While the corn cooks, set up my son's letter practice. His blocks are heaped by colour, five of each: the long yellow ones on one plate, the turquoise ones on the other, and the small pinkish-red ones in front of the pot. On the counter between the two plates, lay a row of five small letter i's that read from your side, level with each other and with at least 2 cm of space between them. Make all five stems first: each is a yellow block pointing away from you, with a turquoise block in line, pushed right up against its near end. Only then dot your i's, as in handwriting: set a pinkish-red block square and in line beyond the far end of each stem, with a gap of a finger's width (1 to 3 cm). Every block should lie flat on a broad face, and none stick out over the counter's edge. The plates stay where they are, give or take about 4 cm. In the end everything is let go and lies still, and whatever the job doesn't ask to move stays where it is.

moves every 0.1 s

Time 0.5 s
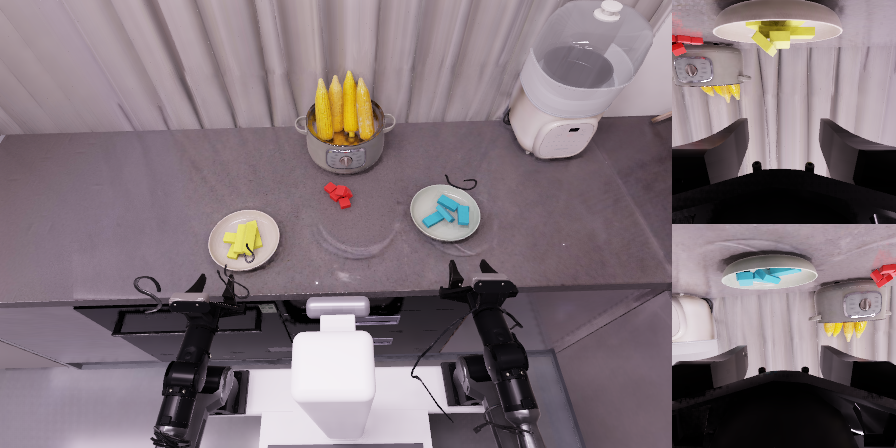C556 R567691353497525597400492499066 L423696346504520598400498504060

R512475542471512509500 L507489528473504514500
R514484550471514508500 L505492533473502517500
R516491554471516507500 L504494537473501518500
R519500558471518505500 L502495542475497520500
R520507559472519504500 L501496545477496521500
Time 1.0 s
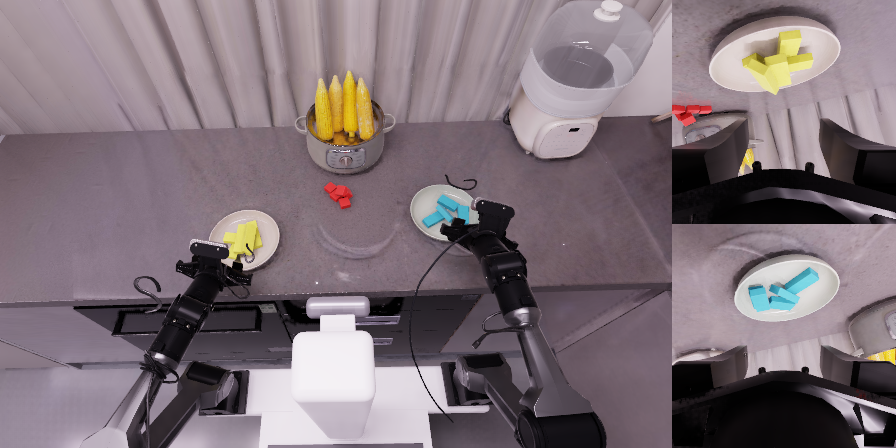C556 R570688376509564577404484524066 L425695361497558581403478513060

R523516557474520503500 L502498548479493524500
R525523554475521502500 L501498550481492526500
R527527548477521500500 L504500551485490528500
R528531543478521498500 L504500550488489530500
R526526529482518497500 L503497541493489527500
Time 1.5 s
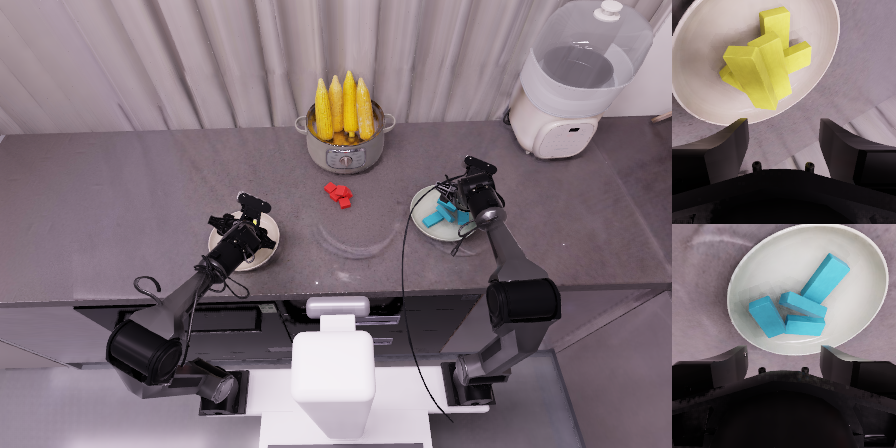C556 R576704401521587544415494552066 L432701384470574560415451518060

R524518518486515496500 L500493531497490524500
R519501503492510496500 L493486515500492516500
R516488493497506496500 L487479503503493511500
R514480487500504496500 L483475496504493507500
R513477486500503496500 L482474494504494506500
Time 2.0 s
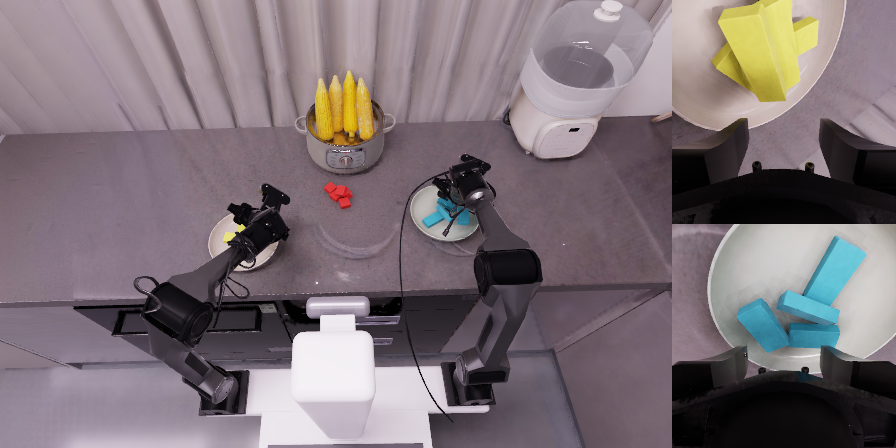C556 R578713407524591533419500559066 L435705391459572556421441519060

R513477487500503496500 L483474494504494505500
R512477486500502496500 L483475494504494505500
R512478486500502496500 L483475494504494506500
R512478486500502496500 L483476493504494506500
R512479486500503496500 L483476493504494505500
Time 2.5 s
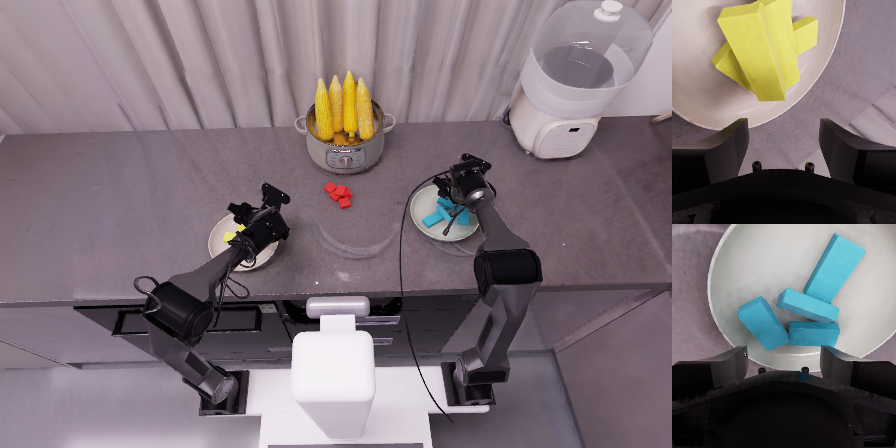C556 R578712407525591533420500560066 L435705391459572556421441518060

R512478486500503496500 L483475493504495505500
R512478485500503496500 L483475493504495505500
R512478485500502496500 L483475493504495505500
R512479486500502496500 L483475494504495505500
R512478486500502496500 L483475494504495505500
R512478486500502496500 L483475493504495505500
R512478486500502496500 L483475493504495505500
R512479485500502496500 L483475493504495505500
R511479486500502496500 L483475493504495505500
R511478486500502496500 L483475493504495505500
R511478486500502496500 L485477494504495505500
R511479486500502496500 L488483495503496504500
R511479486500502496500 L492491496502497502500
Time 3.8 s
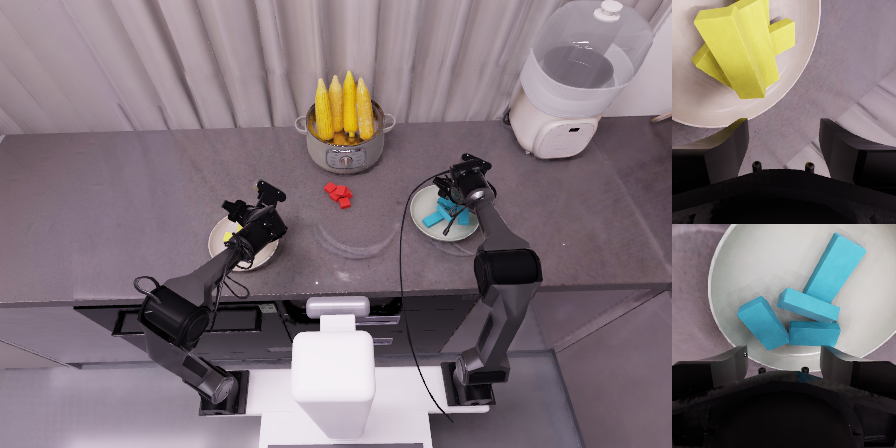C556 R578712407525591533420500560066 L433700390455569557423438515060

R511478486500502496500 L495495497
R511478486500502496500 L495496497
R511479486500502496500 L495496497
R511478486500502496500 L495497497
R511478486500502496500 L495497497
R511478486500502496500 L495497497
R511478486500502496500 L495496497
R511479485500502496500 L495496497
R510480487501502496500 L496497497
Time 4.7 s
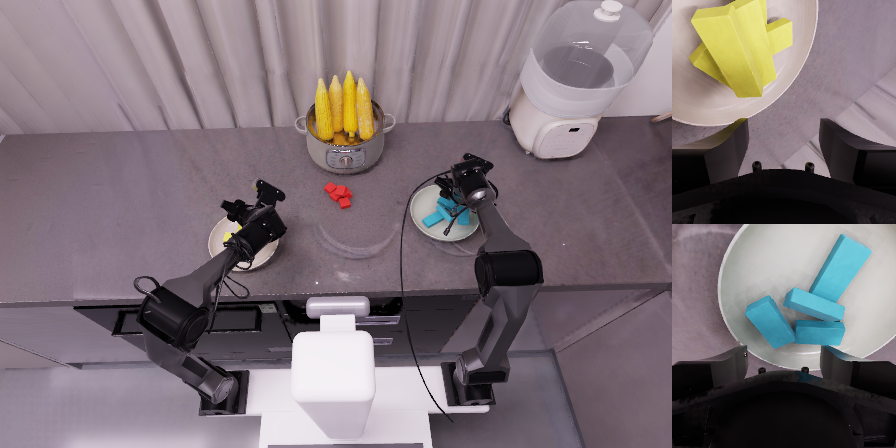C556 R579710406526591533420502560066 L432700390455569557423438514060

R508484491501502497500 L496498498
R506489493 L496498498
R505491493 L497498498
R504490494 L496498498
R504490494 L496498498
R504490494 L497498498
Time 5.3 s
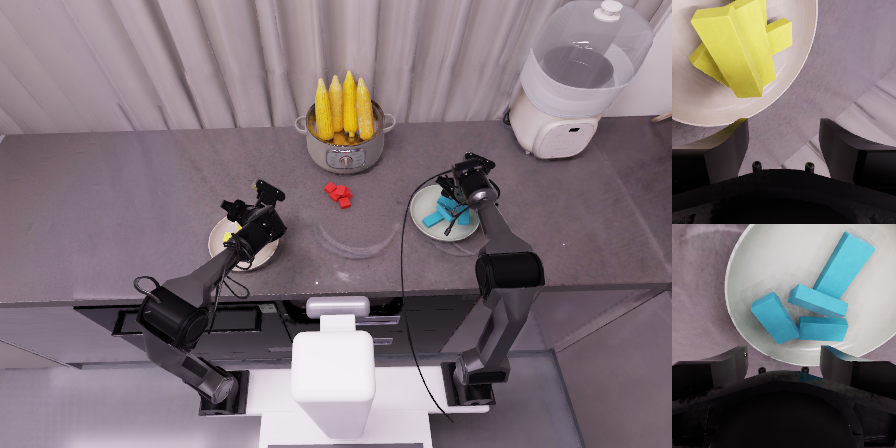C556 R580709405527591533420502560066 L432700390455569557423438514060

R506494495497492499483 L500507492503496500491
R507498495493483500483 L503515487506494498491
R507501497491475502491 L503531480507492498495
R505505498490470503500 L501543477507491498500
R503506499492469504500 L493542484505493500500
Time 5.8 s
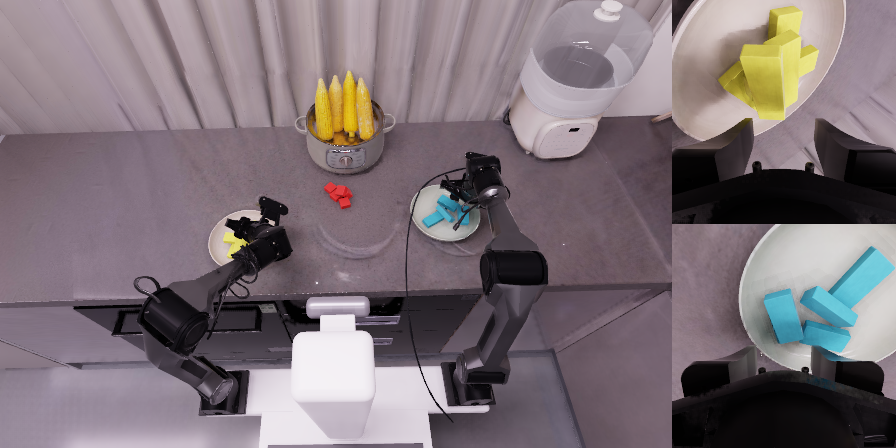C556 R582710406519593531409504542049 L434707385453566559421439504052

R502505499493469504500 L485537490502495502500
R500501498496480503500 L483528496499497503500
R497498497498489503500 L483523497498498503500
R495496496499496503500 L485515497498498503460
R495495496 L488510496498497504460
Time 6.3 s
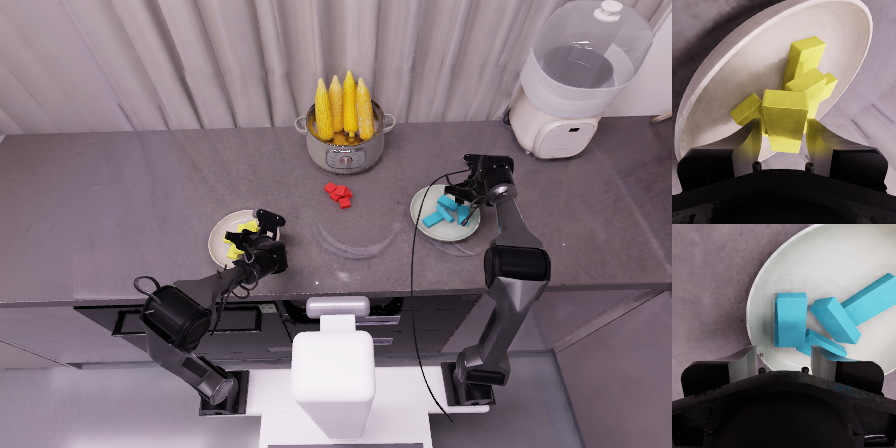C556 R584712407508595530401504516049 L432717383453565560419441501033

R496495496 L490507496498497504462
R496496496 L490506495498497504473
R496496496 L490506495497497504473
R496496496 L490506495497497504473
R496496496 L490506495497497504490
R496495496 L490506495497497504490
R497495496 L496499495497497504490
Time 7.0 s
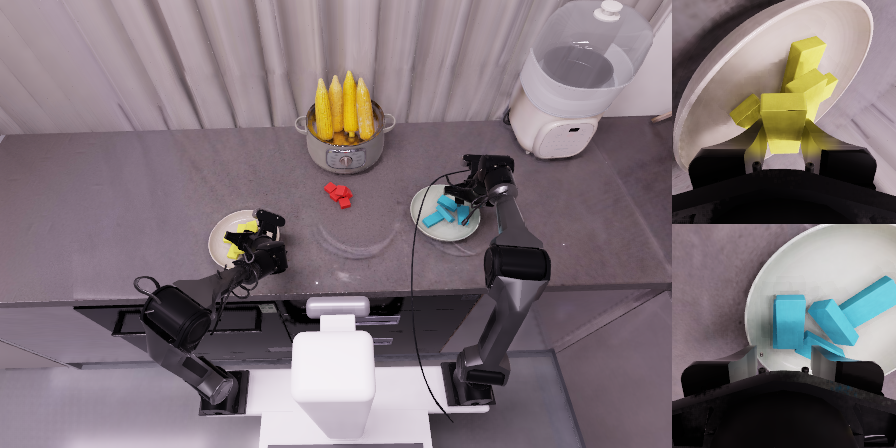C556 R584713406507596529401503516049 L431717384453564561419441501028

R498495497 L501492495497497504490
R499495498 L505477497499497503490
R498495498 L510466499500499501490
R498495498 L508464499501500500490
R499495498 L504466498501500499490
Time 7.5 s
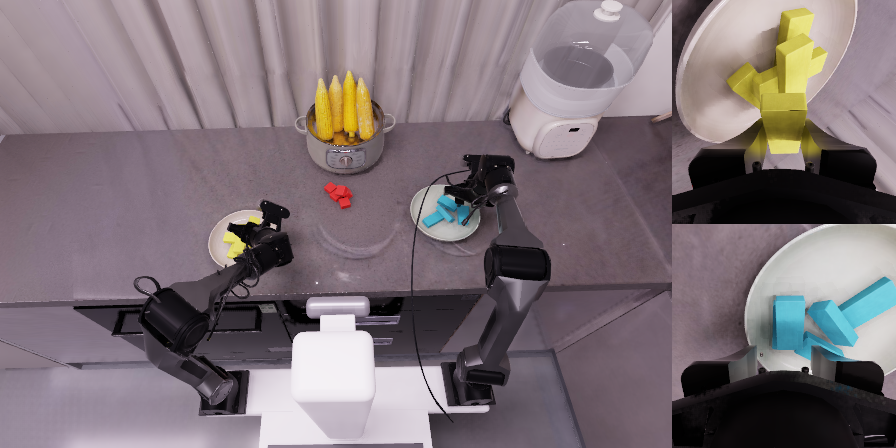C556 R584713406507596529401503516049 L435708384454564561419441501028

R499495498 L500478497
R499495498 L498489497
R498495498 L498495497
R498495498 L498496497
R498495498 L498496497
R498495498 L499496498
R498495498 L499496498
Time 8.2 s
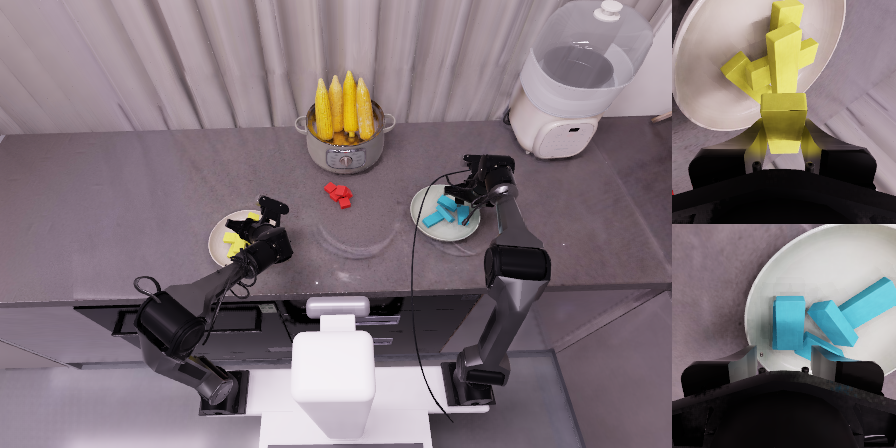C556 R583713406507596528401502516049 L435705384454564561419441501028

R499495498 L498496498
R499496499 L498496498
R499497499 L498496498
L498496498
L498496498
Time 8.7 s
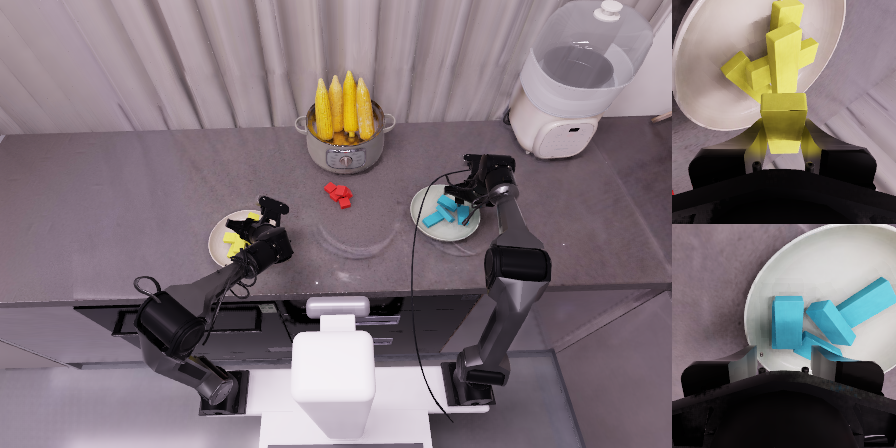C556 R583712406506596529401502516049 L435704384454564561419441501028

L498496498
L499497498
L499498499
hold
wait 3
R499511499496500501500 L508504498500500495490
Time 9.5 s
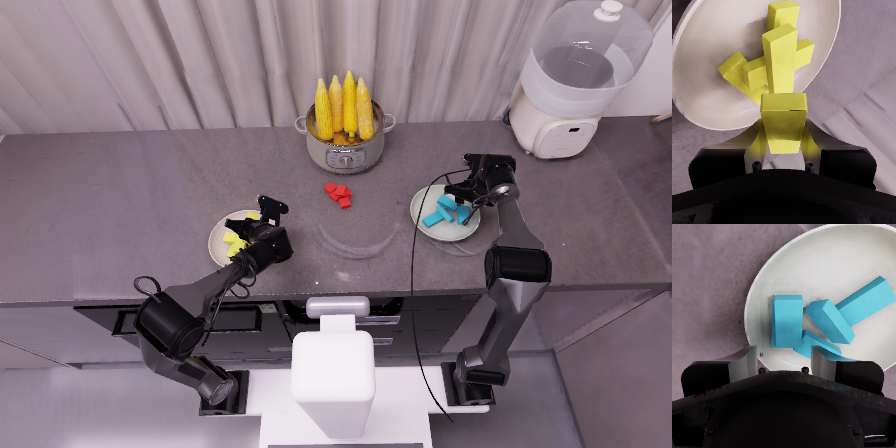C556 R583711406506595529401502516049 L435704384453564561420441501028

R497521499493500502500 L516509496500500490490
R497529499490500503500 L531516493499500480490
R497535500489500503500 L543521492500500473490
R498531500491499502500 L552525489499500468490
R499524500494499502500 L555527487498499466490
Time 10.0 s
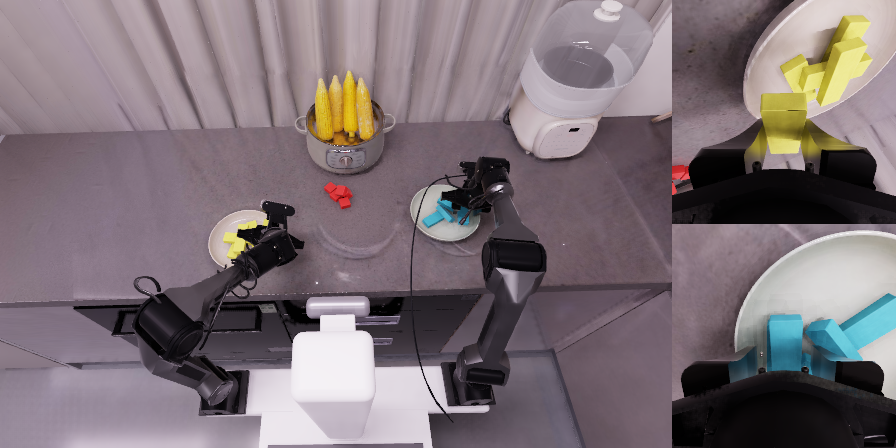C556 R582721405504598519401501515049 L448709381471575560406465499028

R499515500497500501460 L555534485496498467490
R499509500498500501460 L554539485495498468490
R500507500498500500467 L540541488495499477490
R500507500499500500474 L527543492495500485490
R500493501502500500474 L516537495496501492490
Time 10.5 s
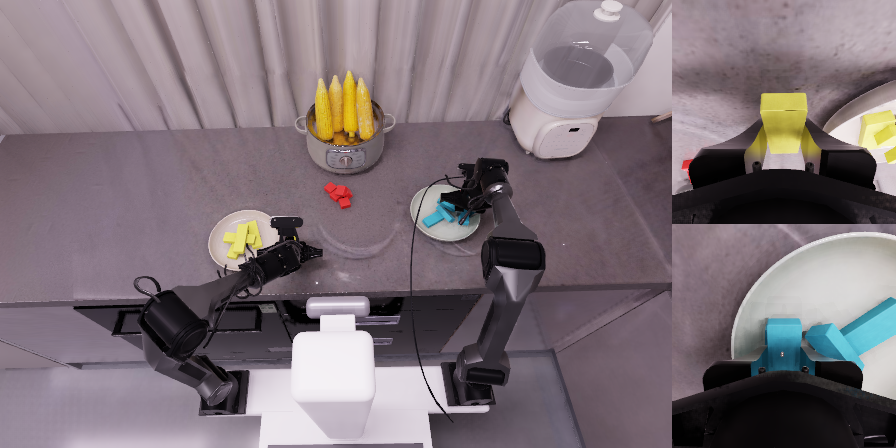C556 R582722405503598518401500515028 L461722376493583556400494496028

R501479501505500499474 L511530496498501495490
R486465505511500499490 L508519498499501496515
R472456510516499499490 L507512498499501496515
R449468513513498501490 L507509498499501497513
R433485514508498503490 L506508498498501497500
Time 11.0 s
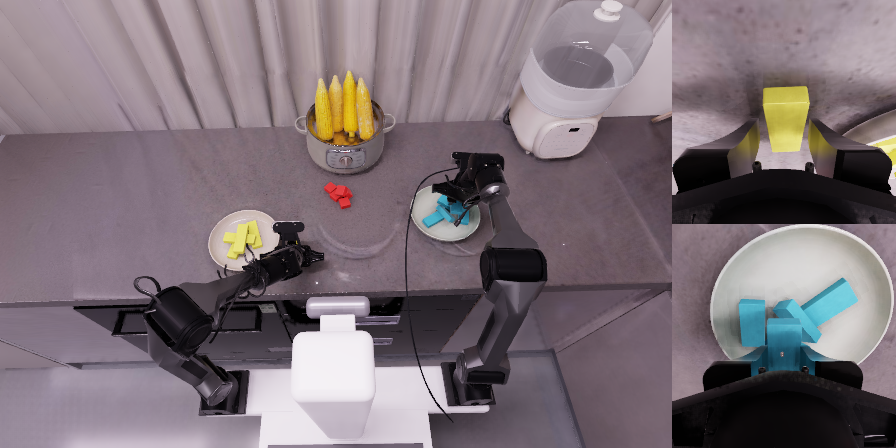C556 R574710407503595530401498513028 L462726376494583556400495496042

R426497510503498504490 L506497498498501497500
R425499509503498505490 L507486499
R426501505502498505490 L500467501499500499500
R427504501501498504490 L492451504500499500500
R427504496501498504490 L474453508497498501500
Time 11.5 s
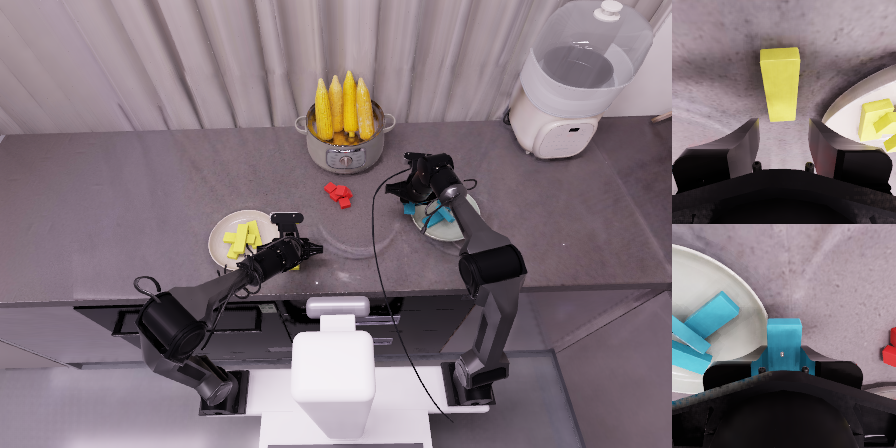C556 R539709406493595532401491507028 L460715377492583556400493496042

R427504492501498504490 L459462511494497501500
R428503488501499505490 L448474512490498500508
R429502485501499505490 L445480511488500498508
R440502486501499504490 L446483510488504495500
R451502488501499503490 L447485509489507492500
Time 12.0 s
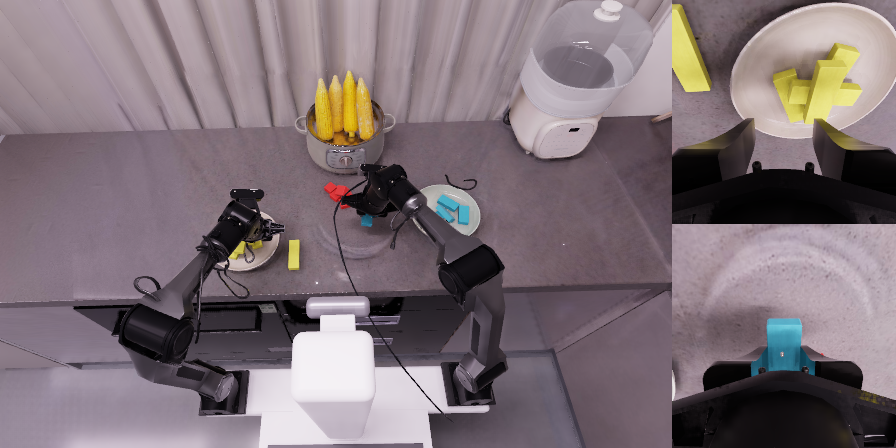C556 R510710397486595529401484504028 L436704381488591541401489494049

R473501496 L459485507493509491500
R489501502 L471485507497509490500
R498500506 L489489507501506492500
R500500507 L502493508503503493500
R500501506 L509496509504501494500
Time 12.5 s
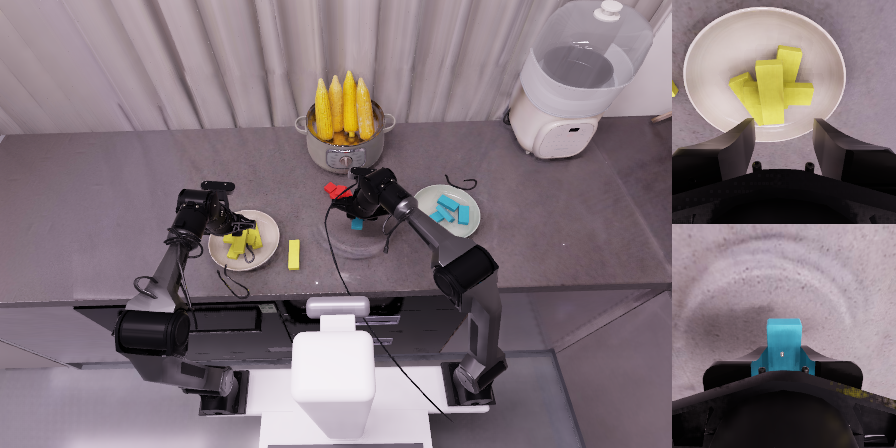C556 R505710395485594529402483503028 L423700380494594533400493504049

R500501506 L510497509504500494500
R500501506 L509497509504500493500
R501501506 L509498509504499493500
R500501506 L510498509504499494500
R500501506 L509497510504499494500
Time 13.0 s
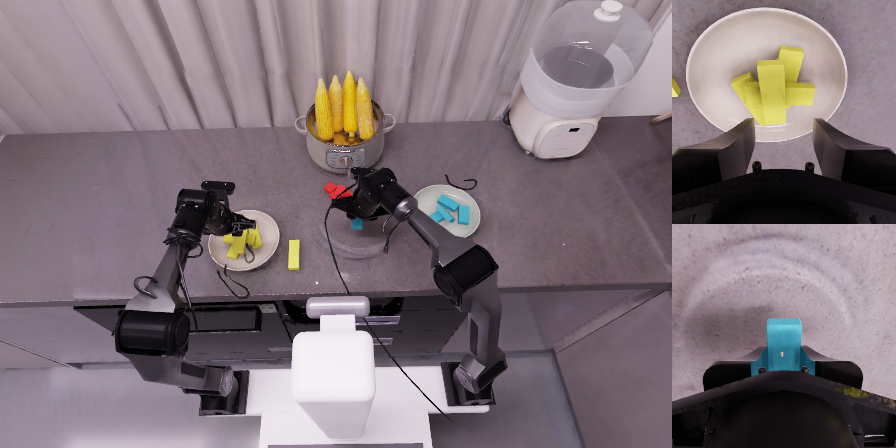C556 R505710395485594529402483504028 L423700380495594533400493504049

R500501506 L509497510504499494500
R500501506 L509498510505499494500
R500501506 L509499509504499494500
R500501504 L509499509504499494500
R500500503 L509499509504499494500
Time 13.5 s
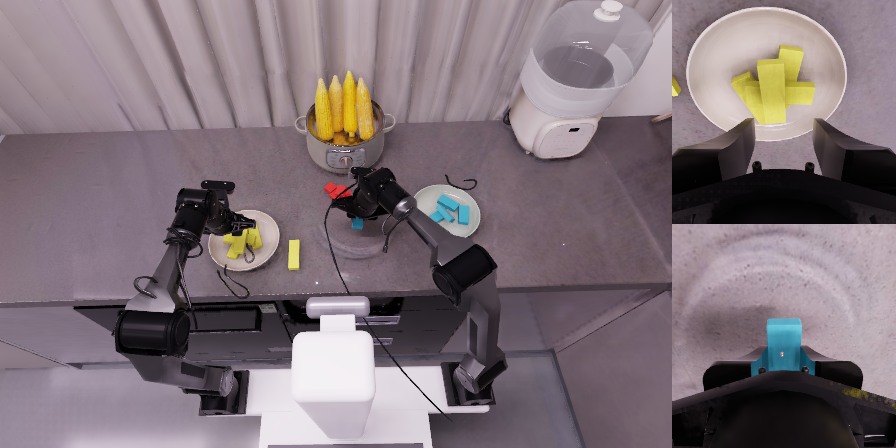C556 R506711396486594530401484504028 L423699380495594533400493504049

R499499502 L509499509504499494500
R499499502 L509499509504499494500
R499499502 L508499509504499495500
R499499502 L505499508504500497500
R499499502 L502500505
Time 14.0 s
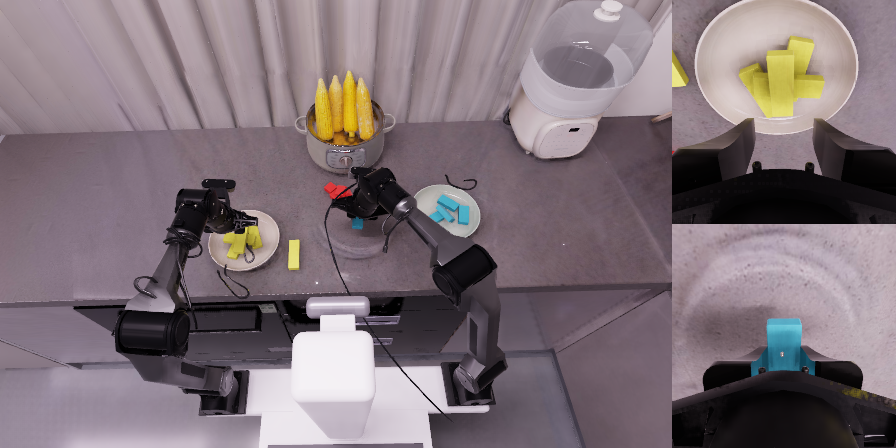C556 R506711396486594530401484504028 L425699382499593536400497504049

R499499502 L501501503
R499499502 L501502502
L502502502
L502502501
L501502501
L501502501
L502502501
R488501494 L502512501496499499500
R477502488499499501490 L502522502493499499500
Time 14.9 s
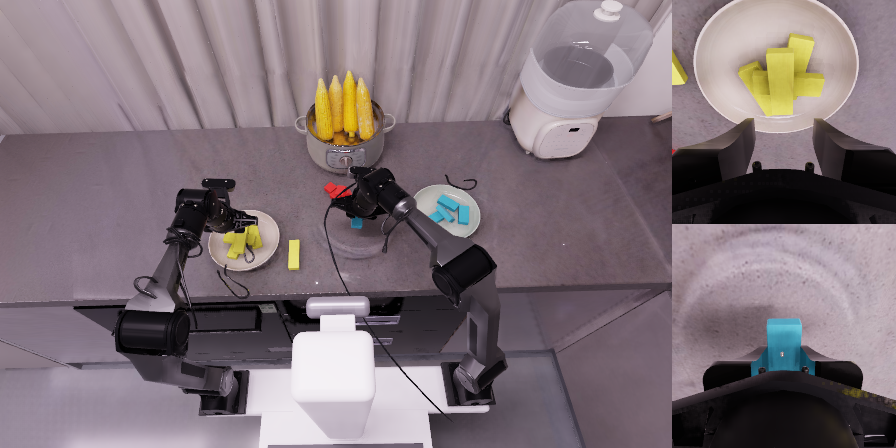C556 R504711396486594531401484504028 L425700382499593536400497504049

R460504476498498502490 L502539500487498499500
R449506467498497503490 L503551498482497499500
R445507459497497503490 L502550496483497499500
R444506456497497504490 L502544494487497499500
R446506453497498504490 L501533493492498499500
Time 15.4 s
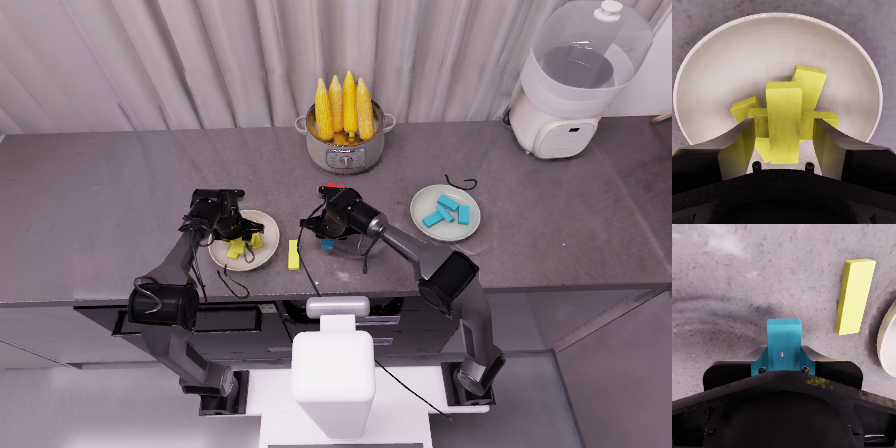C556 R483713380481594527402480500028 L426716382498598519400498502049

R449505452497498503490 L501525495496498499500
R452506449497498503490 L501516497498499499460
R455507447497498502490 L501510497498499499460
R467518455495499497490 L501506496498499499465
R476529465494499493490 L501505496498499499473
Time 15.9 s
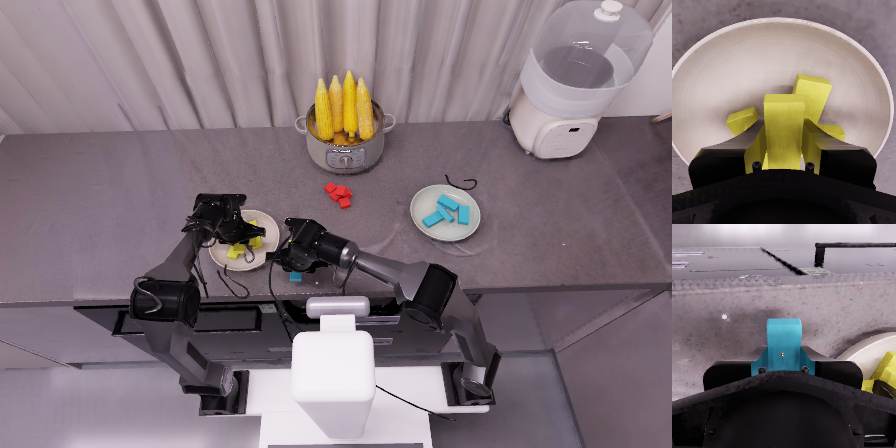C556 R464718359477595521403478497028 L426719382498598518400498502028

R491532481495500492490 L501491497499499499473
R502530492497501493490 L501476497501499499473
R506515503498501496490 L501462498507500499490
R506505509 L500453499513500499490
R505499513 L500466499511500499490
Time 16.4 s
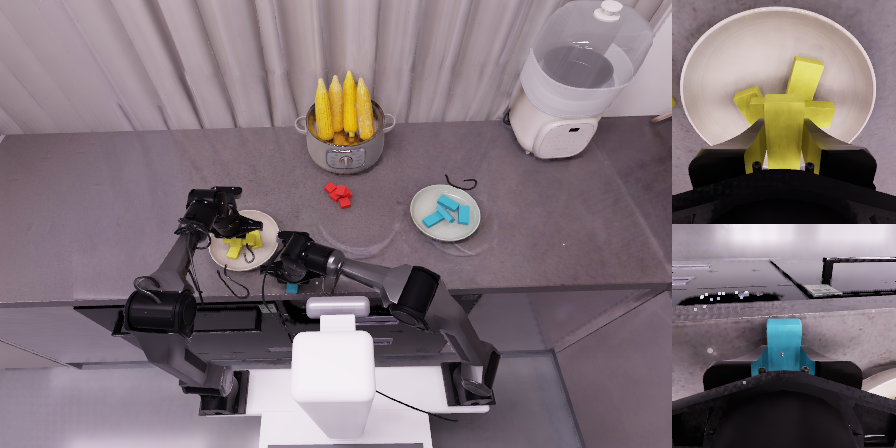C556 R461726358482597519402483498028 L425709383499597526400498502028

R506498514 L500482499506500499490
R507497513 L500494500
R507497512497500498490 L500497500
R507497507497500498515 L501497500
R507498502498499498515 L501497500
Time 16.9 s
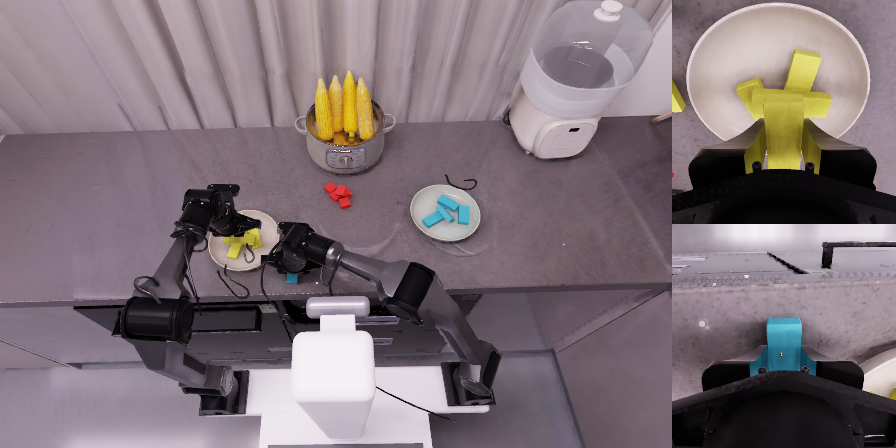C556 R461726363482597519402482499034 L425707382499596529400499502028

R507498498498499498512 L501497500
R506498497 L500497500
R506498497 L500497500
R506498497 L501497500
R507498497 L501498500
R507498497 L501498500
R507498496 L501498500
R508484497500500501500 L501498500
R510469497502500504500 L501498500
R521457509505504507500
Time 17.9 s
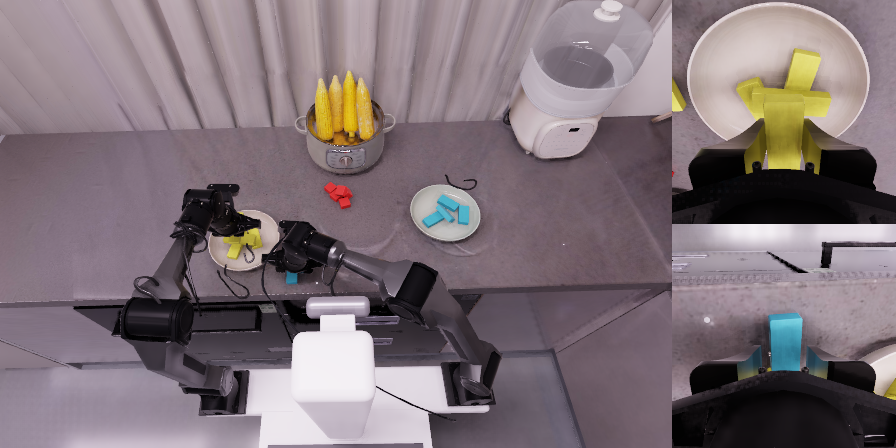C556 R462722363481596520402481498041 L425706382499596529400499502028

R530450523507509510500
R544461540506515507500
R554475550505520503500
R563488551503522499540
R567493549502522498540
